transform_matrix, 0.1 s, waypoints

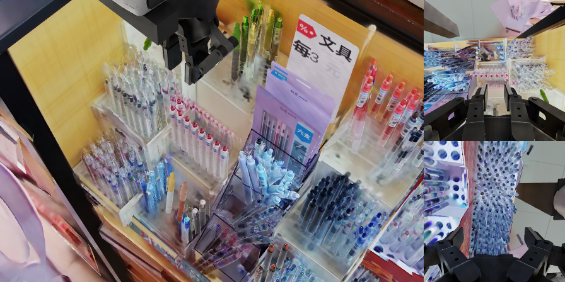R 324 -236 294, -3 2 -100, -100 3 4, 85. L 425 202 401, -6 2 -100, 21 98 1, 24. Camera 115 -21 914, 41 25 -88, 50 -86 -1
right matrix: -0.035 -0.999 -0.035 0.324 -0.999 0.034 0.018 -0.236 -0.016 0.035 -0.999 0.294; gripper: 0.085
left matrix: -0.975 0.213 -0.060 0.425 0.212 0.977 0.024 0.202 0.063 0.011 -0.998 0.401; gripper: 0.024

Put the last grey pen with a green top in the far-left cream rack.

left matrix: -0.975 0.214 -0.067 0.465 0.213 0.977 0.023 0.193 0.070 0.008 -0.998 0.416
